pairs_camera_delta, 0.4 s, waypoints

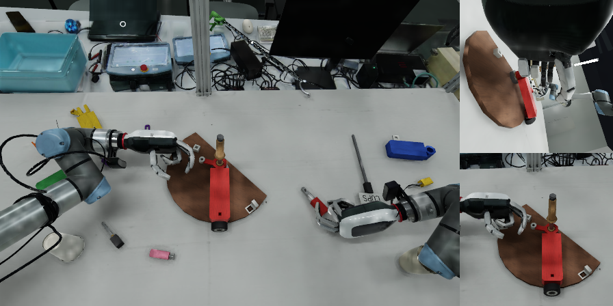R 317 181 842, -39 -7 92, -84 45 -32, 39, tips -29 109 192, -30 163 193, -52 159 185, -19 106 114, -62 116 85. L -156 48 759, 53 50 -69, -85 39 -36, 61, tips -66 -93 182, -64 -171 185, -84 -159 173, -37 -102 119, -79 -117 77. Camera 844, 5 -50 -86

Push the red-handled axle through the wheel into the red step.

R: position x=-7 y=-1 z=+17 rotation rx=+0.0 ry=-0.2 rz=-0.5 grip=+7 thumb thumb_x=+0 thumb_y=+1 thumb_z=+0 middle middle_x=+0 middle_y=+0 middle_z=+0 ring ring_x=+0 ring_y=+0 ring_z=+0 | L: position x=+0 y=+0 z=+0 grip=+1 thumb thumb_x=+0 thumb_y=+1 thumb_z=+0 index index_x=+0 index_y=+0 index_z=+0 ring ring_x=+0 ring_y=+0 ring_z=+0
